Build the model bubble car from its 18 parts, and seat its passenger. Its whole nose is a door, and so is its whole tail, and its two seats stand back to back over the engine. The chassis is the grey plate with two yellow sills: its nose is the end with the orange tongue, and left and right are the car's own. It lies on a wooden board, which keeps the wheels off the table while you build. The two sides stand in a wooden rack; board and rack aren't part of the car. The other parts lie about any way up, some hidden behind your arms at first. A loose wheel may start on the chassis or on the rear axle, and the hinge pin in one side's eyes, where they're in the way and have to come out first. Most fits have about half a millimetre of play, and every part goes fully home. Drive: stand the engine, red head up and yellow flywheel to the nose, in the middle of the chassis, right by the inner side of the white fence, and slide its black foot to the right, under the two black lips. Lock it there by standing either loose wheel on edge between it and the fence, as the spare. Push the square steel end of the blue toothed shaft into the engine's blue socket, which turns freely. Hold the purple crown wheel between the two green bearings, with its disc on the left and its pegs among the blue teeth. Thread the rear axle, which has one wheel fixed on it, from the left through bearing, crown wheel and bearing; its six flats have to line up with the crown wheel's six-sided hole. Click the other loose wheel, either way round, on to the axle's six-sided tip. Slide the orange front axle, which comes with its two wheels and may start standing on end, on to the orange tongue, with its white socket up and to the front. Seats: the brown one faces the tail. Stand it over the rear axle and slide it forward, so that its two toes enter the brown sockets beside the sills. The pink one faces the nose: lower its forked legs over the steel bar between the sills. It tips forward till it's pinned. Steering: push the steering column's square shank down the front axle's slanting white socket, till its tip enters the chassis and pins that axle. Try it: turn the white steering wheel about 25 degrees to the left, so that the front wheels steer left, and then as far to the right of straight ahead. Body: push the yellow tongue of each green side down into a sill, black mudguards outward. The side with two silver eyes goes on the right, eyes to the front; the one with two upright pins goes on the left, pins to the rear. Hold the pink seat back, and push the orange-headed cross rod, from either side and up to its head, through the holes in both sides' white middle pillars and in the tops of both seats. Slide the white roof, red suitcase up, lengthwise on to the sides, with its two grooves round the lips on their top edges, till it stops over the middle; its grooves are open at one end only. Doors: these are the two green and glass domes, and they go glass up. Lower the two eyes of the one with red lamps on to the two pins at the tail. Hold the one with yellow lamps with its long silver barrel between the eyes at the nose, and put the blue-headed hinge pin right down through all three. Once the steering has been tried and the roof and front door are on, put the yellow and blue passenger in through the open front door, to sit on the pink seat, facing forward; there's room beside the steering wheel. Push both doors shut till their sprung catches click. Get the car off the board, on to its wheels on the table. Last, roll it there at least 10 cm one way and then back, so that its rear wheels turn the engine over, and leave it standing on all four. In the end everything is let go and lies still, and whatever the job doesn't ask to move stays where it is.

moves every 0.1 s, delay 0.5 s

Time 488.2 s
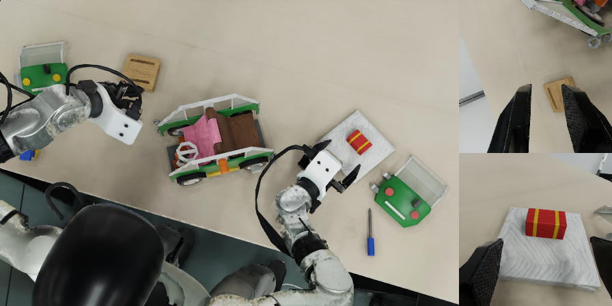C572 R555718321571525566569495428072e534682253 L454689339552574543450567445025e393651291

R501495503e500503497
R500494504
R499494505
R499496503
R500497502
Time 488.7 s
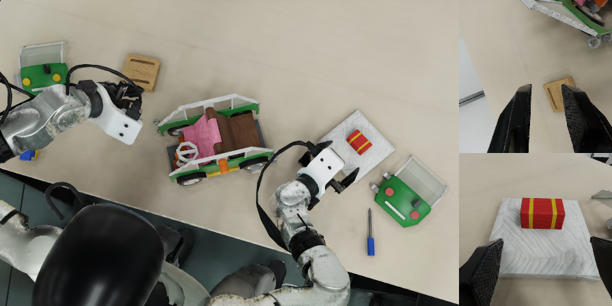C572 R555720321573530561565497424072e533683254 L454689339552574543450567445025e393651291

hold
hold
hold
hold
hold
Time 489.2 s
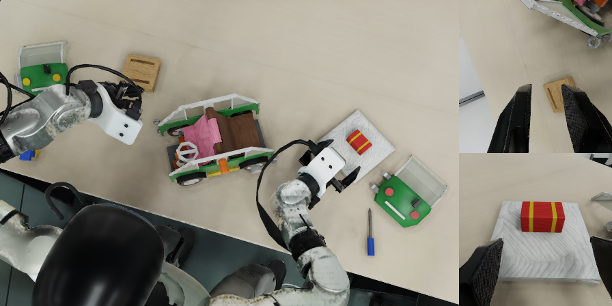C572 R556719321573529562565498424072e533683254 L454689339552574543450567445025e393651291

R507505504502502499484
R515508509503503497484
R521507511503504497492
R522504510502503498500
R517501508
